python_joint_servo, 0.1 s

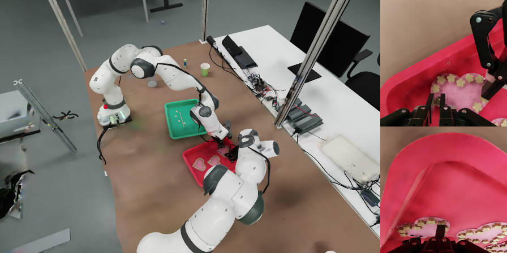R joints 15 54 16 -85 33 125 58, 525 -79 23, -39 52 -76, -80 -60 0, 0. L joints -39 47 -8 -95 39 158 -52, 537 -5 22, 34 -15 -93, -41 -91 -1, 11. Camera 48 -609 1196, 24 56 -79, 92 -40 0
right.servo_j([0.270, 0.935, 0.282, -1.488, 0.576, 2.184, 1.011])
right.gripper.move(0.000)
left.servo_j([-0.675, 0.821, -0.148, -1.660, 0.677, 2.763, -0.903])
left.gripper.move(0.011)

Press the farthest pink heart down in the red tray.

right.servo_j([0.272, 0.939, 0.279, -1.493, 0.575, 2.192, 1.009])
left.gripper.move(0.024)
